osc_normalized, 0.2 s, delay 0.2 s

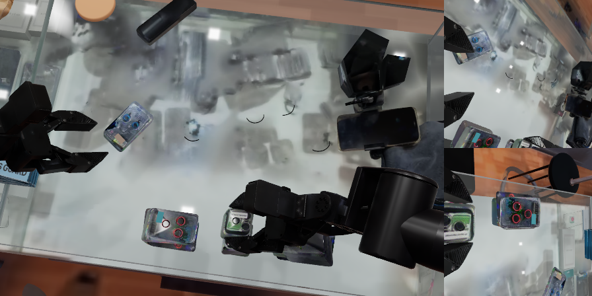R 360 15 57, 1 63 -78, 100 -3 -1, 54. L 453 272 147, 33 -58 -74, -87 -50 0, 55. Camera 165 13 1061, 32 4 -95, 13 -99 0

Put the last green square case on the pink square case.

[-0.002, 0.002, -0.023, 0.001, -0.004, -0.002, 0.03, 0.000, 0.000, 0.000, 0.000, 0.000, 0.000, -0.05]
